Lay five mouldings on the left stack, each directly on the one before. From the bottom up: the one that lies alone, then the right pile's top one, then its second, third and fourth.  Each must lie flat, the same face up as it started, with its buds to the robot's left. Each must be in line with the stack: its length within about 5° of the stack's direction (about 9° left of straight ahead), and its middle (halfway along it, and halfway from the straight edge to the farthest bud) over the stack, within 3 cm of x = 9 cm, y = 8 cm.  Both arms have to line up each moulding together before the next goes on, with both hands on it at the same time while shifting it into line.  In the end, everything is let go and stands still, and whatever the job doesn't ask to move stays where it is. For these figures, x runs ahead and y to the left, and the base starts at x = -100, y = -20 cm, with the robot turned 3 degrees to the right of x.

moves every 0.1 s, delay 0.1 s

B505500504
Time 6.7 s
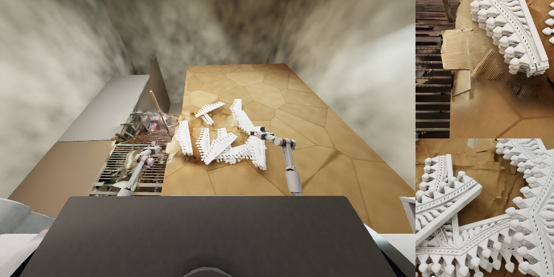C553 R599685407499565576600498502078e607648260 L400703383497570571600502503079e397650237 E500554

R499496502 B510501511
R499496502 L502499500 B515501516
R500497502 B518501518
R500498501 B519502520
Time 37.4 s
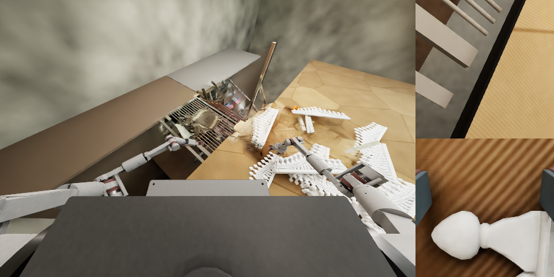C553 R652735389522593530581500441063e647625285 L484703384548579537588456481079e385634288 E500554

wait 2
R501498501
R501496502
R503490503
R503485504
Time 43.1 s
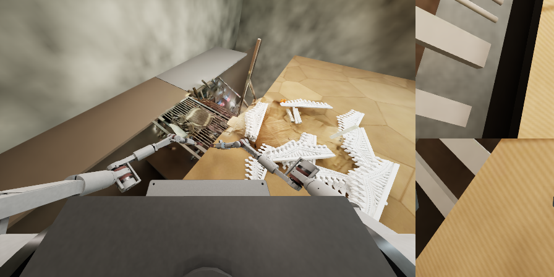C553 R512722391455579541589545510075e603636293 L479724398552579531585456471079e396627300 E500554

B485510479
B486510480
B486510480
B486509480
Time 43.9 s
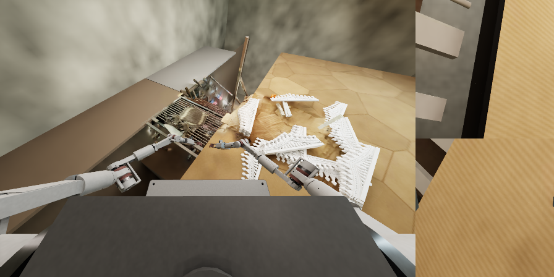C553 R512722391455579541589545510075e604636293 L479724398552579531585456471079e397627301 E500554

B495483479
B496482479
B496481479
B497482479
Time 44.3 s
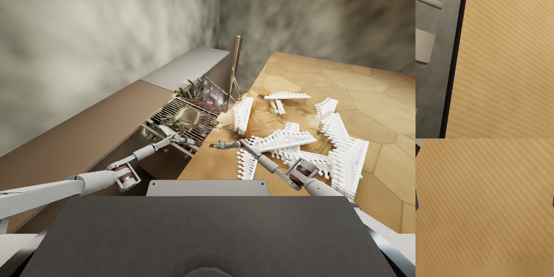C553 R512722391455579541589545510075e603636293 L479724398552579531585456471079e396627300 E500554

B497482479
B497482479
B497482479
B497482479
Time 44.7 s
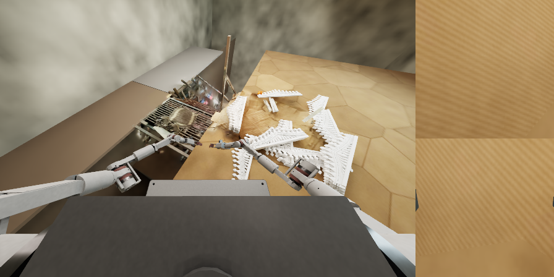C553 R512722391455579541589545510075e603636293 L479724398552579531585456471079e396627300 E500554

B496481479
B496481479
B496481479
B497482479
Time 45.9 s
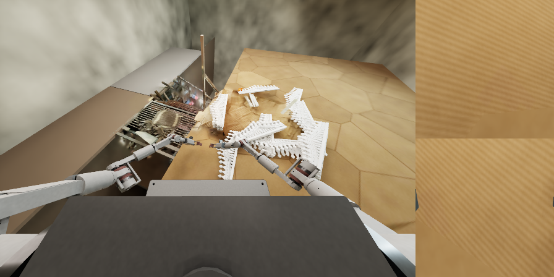C553 R512722391455579541589545510075e603636293 L479724398552579531585456471079e396627300 E500554

B497481479
B497482479
B497482479
B497482479
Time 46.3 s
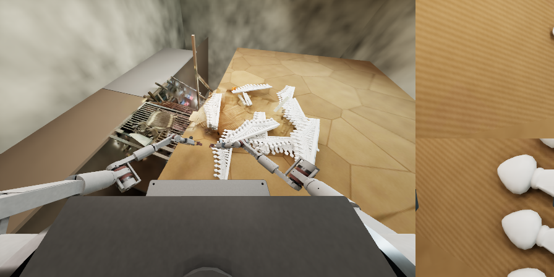C553 R512722391455579541589545510075e603636293 L479724398552579531585456471079e396627300 E500554

B497482479
B497482480
B497482479
B497482479
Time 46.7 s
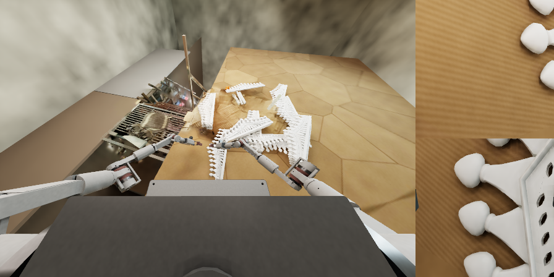C553 R512722391455579541589545510075e603636293 L479724398552579531585456471079e396627300 E500554

B497481479
B497481479
B497481479
B497482479
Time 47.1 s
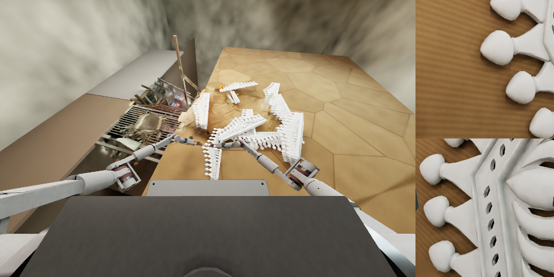C553 R512722391455579541589545510075e603636293 L479724398552579531585456471079e396627300 E500554

B497482479
B498487485
B499491491
hold
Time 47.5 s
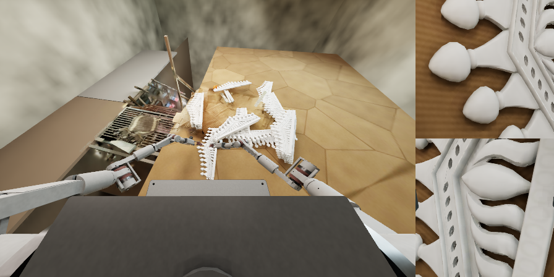C553 R512722391455579541589545510075e603636293 L479724398552579531585455471079e396627300 E500554

hold
hold
hold
hold
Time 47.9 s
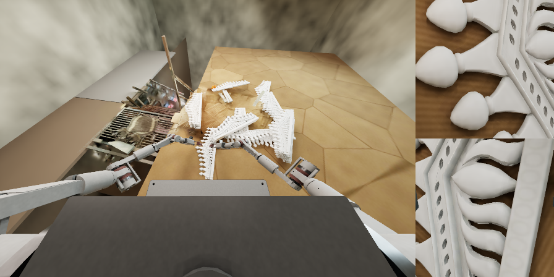C553 R512722391455579541589545510075e603636293 L479724398552579531585455471079e396627300 E500554

R500502500 L499502500
R499504500 L499503500
R498508499501499499500 L498507500
R497511499 L497510500
R497508500e490505495 L497507500
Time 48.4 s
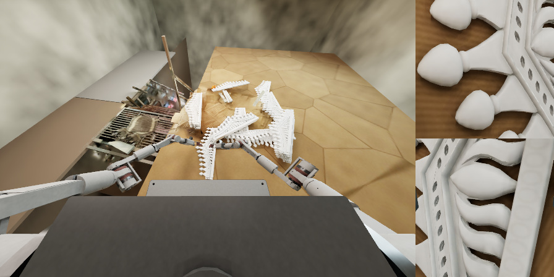C553 R511724391455579542589545512075e602636292 L478727397552579531585456470079e397627300 E500554

R498505500e491505494 L499504500
R499502499 L500502501
hold
hold
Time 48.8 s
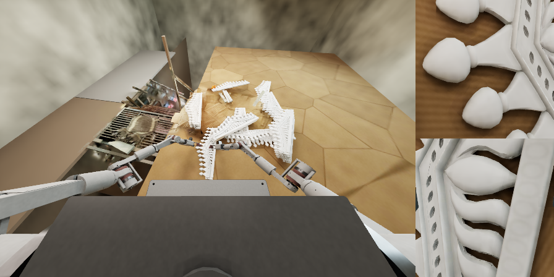C553 R510726390455579541589544512075e599637291 L478728397552579531585456471079e397627301 E500554

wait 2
Le493491510
Le486481519
L497501500e487477522
L498501499e490474524
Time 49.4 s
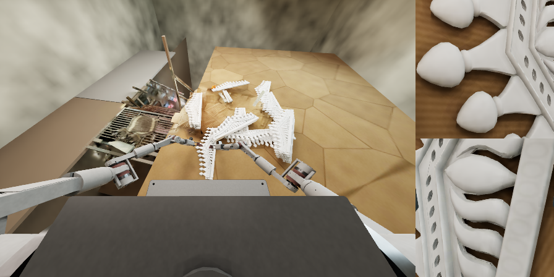C553 R510726390455579541589544512075e599637291 L479728397553579531584455470079e395623305 E500554

L494501502e493480519
L491500506
L493500505
L496500503
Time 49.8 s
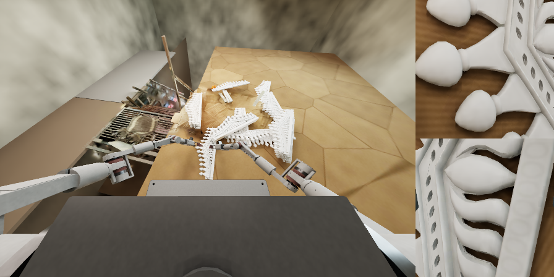C553 R510726390455579541589544512075e599637291 L479728397553579531584455470079e393619309 E500554

L497500502
L498502500
L499502500
hold
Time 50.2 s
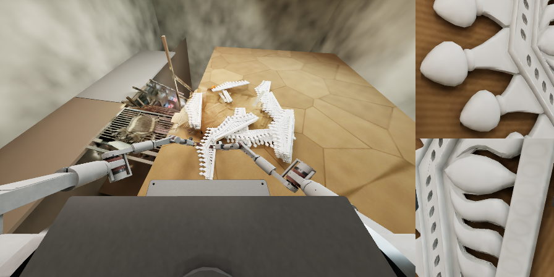C553 R510726390455579541589544512075e599637291 L478728397553579531585455471079e392617310 E500554

hold
hold
hold
hold
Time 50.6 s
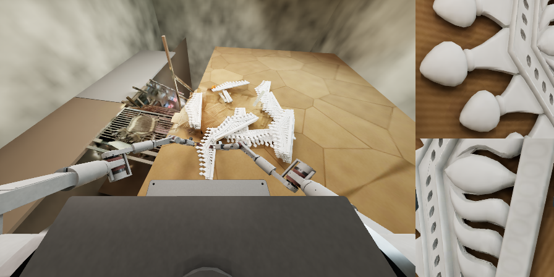C553 R510726390455579541589544512075e599637291 L478728397553579531585455471079e393617310 E500554

R499503500 L500502500
R499505501 L500504500
R499507502 L500508501
R499509502499500501500 L501510501e515514490
R499508500 L502509500e515516487
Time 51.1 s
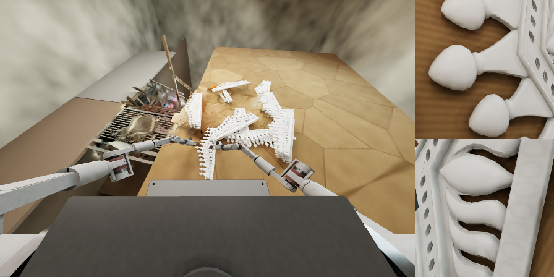C553 R510728391454579541588545512075e597637291 L477730399552579532585456470079e395618310 E500554

R499507500 L503508499
R497505501 L504505499
R495503501 L505503499
R494500501 L506501499e510510492
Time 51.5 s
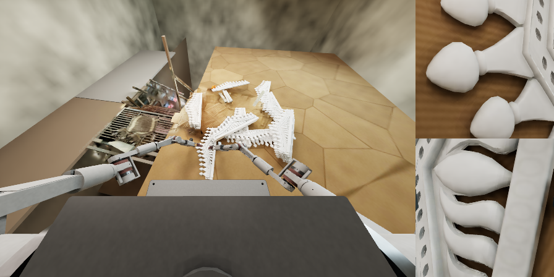C553 R509730391454579541588545511075e595637292 L479732398552579531585456471079e399622307 E500554

R494499500 L507500499e510511490
R493498500 L508499498
R492497501 L508497498
R494498501 L506498499
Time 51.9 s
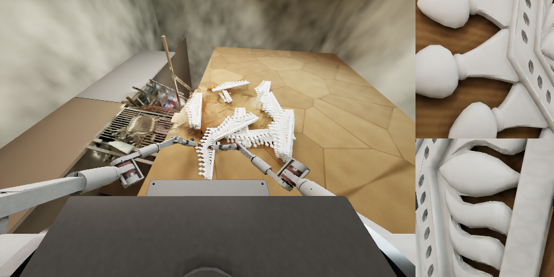C553 R507730392455579541589545511076e593636293 L480731399552579532585456471079e401624305 E500554

R496498501 L505499499
R498499500 L504499499e505505495
R498499500 L502500499e505505495
R498499500 L503500499
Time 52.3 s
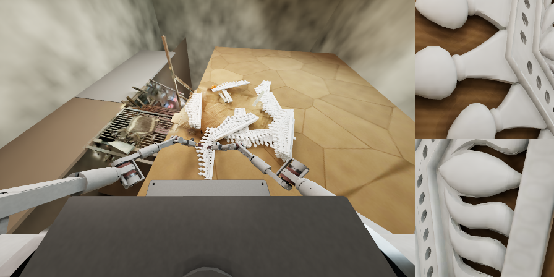C553 R507730391455580541589544511077e593636293 L481731398551580532585457470080e402625304 E500554

L503500499
L502500499
L503500499
L503500499
L502500499
L502500500
L502501499
L503500499
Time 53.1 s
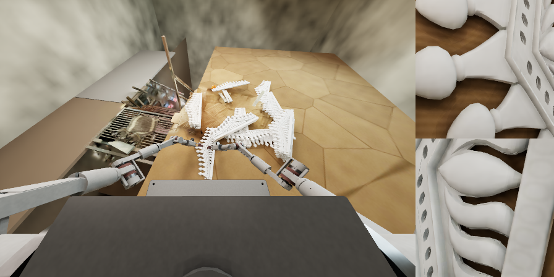C553 R507730391455580541589544511077e593636293 L481731398551580532585457470080e402625304 E500554

L503500499
L502500499
R500500500 L500500500
R502501499 L499501500
R506501499 L495501500
R509500499 L491502501
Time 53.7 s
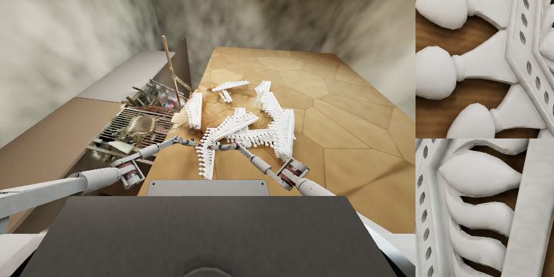C553 R507730391455579541589545512077e594636293 L481731398552579531585456471080e401625304 E500554

R510498499 L491499501
R510497499 L491497501
R506498500 L495499500
R501500500 L499502499
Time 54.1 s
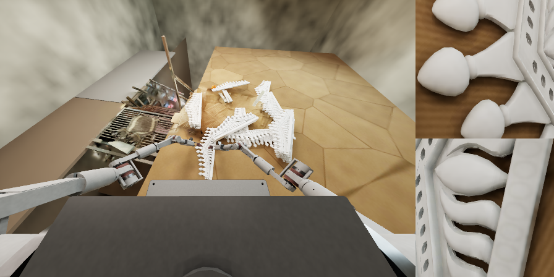C553 R510728391454579541589545512077e597637292 L478730399552579532585456470080e400625303 E500554

R499504500 L501506499
R499508500 L501510500
R497507500 L503508500
R496504501 L505504499
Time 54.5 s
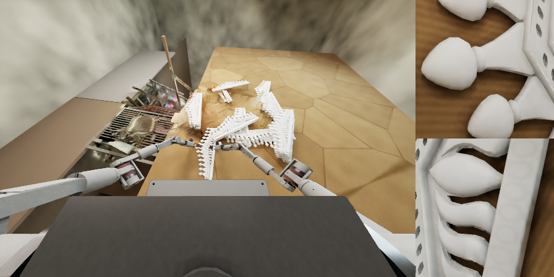C553 R510730391454579541588545511077e596637292 L478733398552579531585456471080e401625303 E500554

R494501501 L506502499
R493499501 L507501499
R493498501 L508499498
R493497501 L508497498
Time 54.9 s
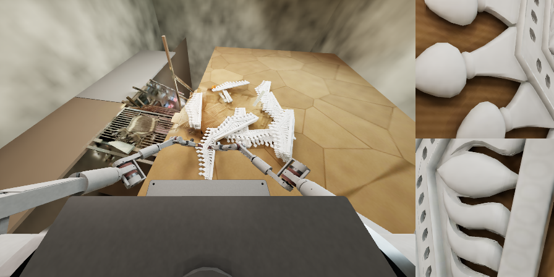C553 R507730391454579541588545511077e594636292 L480733398552579531585456471080e403625304 E500554

R494498501 L506498499
R495498501 L504499499
R497499500 L503500499
L502500499
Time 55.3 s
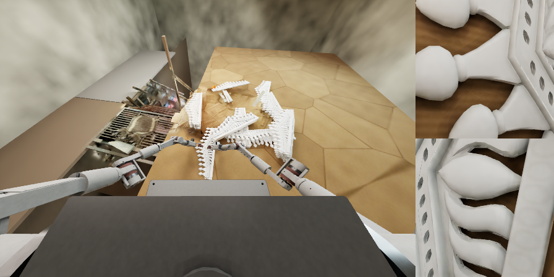C553 R507730392455579541589545511077e593636293 L481732398551580532585457471080e403625304 E500554

R498499500 L502500499
R498499500 L503500499
L503500499
L502500500
L502500500
L502500499
L502500499
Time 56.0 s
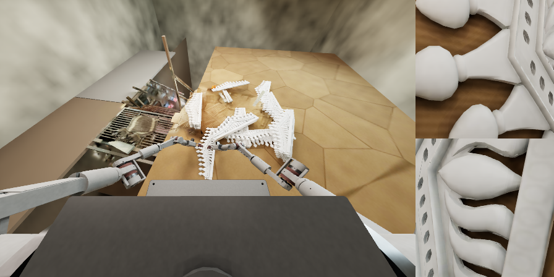C553 R507730392455580541589544511077e593636293 L481732398551580532585457471080e403625304 E500554

L503500499
L502500499
L502500499
L502500500
R498497500 L502498499
R498495500 L502496499
R497494495 L501495494499499500500
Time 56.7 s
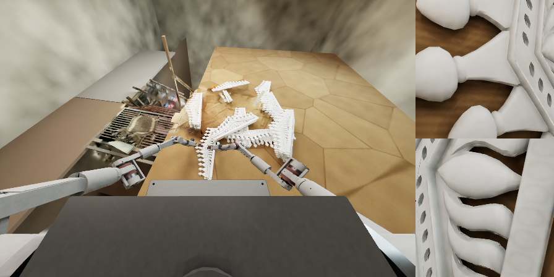C553 R507730391455580540589544511077e594636292 L481731398551580532585457471080e401626303 E500554

R496494490501498500500 L500495488499498500500
R495496485501497500500 L497498481500498500500
R494498481500497500500 L496500477500497500500e483520472
R493499480500497500500 L495501476500497500500e487521469
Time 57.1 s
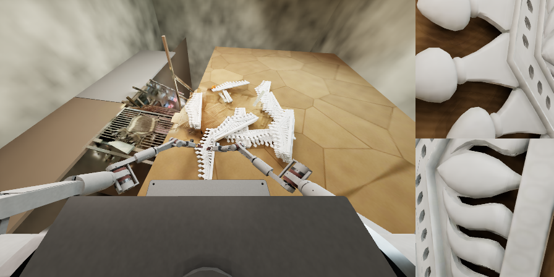C553 R505728385454580539589544514077e597638290 L479729392549580533587457474080e394630297 E500554

R493499481500497501500 L497501476500497499500
R492499483500495501500 L495501477499496499500
R491499485500494500500 L494501478499495499500
R491499486500495500500e498505492 L494501479500495499500
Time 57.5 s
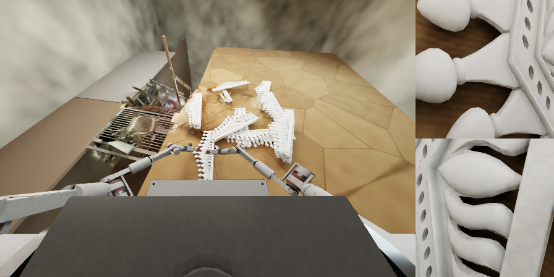C553 R502728377452580536588544520077e599640287 L476729383547580536588457480080e389637284 E500554

R490499486500495500500e497505491 L493502479500495500500
R489499487500494501500 L493502482500494500500
R490499490501493501500 L494501484500494499500
R491500492500494500500 L494501485499494499500
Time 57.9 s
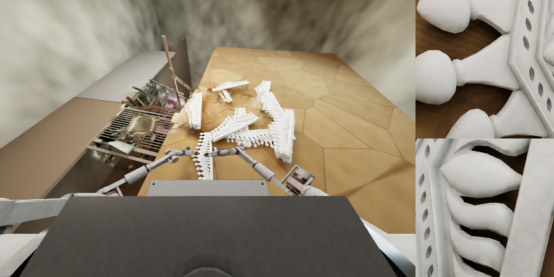C553 R499727373448579532585545528078e599641285 L472730375544580541590457487080e387642273 E500554

R490500493500495500500 L494501486499494499500
R492492496500496500500 L498493491500496499500
R496486498 L500487494
R498471501 L501473498
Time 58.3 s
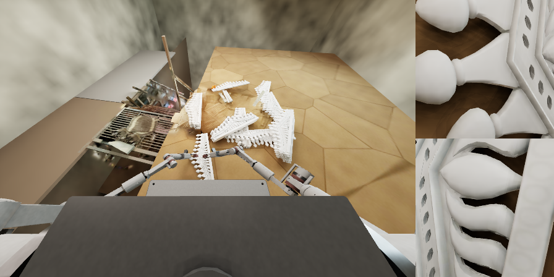C553 R496725370447580528584544533078e599640286 L470727371542580543590457493080e386644266 E500554

R498459500 L502461499
R498455502e511498502 L503456500
R498455501e509498503 L503456500
R499466501 L503467501
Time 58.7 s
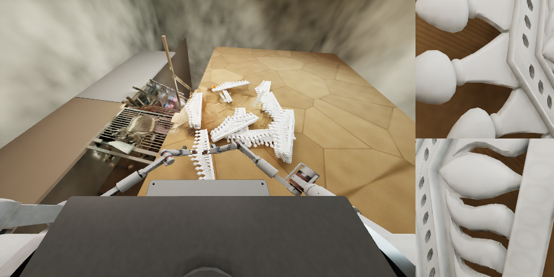C553 R496707370447580528584544532078e603639288 L470710370541581542590457494081e382643266 E500554

R498477502 L503478501
R498489501 L502490500
R498497500 L503497500
L503499499
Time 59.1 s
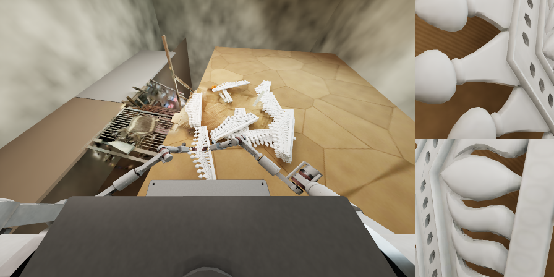C553 R496701371447580529584544533078e604638289 L470704371541580543590457493081e381643267 E500554

L502500499
L503500499
L503500499
L502500500
L502500499
L503500499
L503500500
L502500500
L502500499
L503500499
R498505500 L503506499
R499511500 L502512499
R499523499 L502524499
R498533499 L502533499
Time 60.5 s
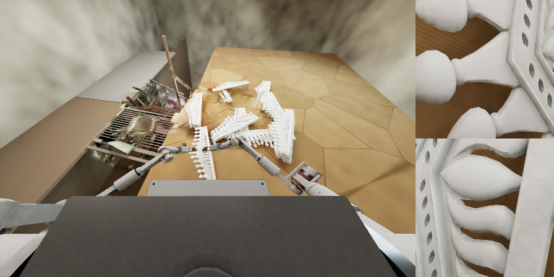C553 R496706372447579529584544533078e603639288 L470709372542580543590457493081e382643267 E500554

R498536498 L502536498
R498535498 L502536499
R498534498 L502534499
R498532498 L502532499
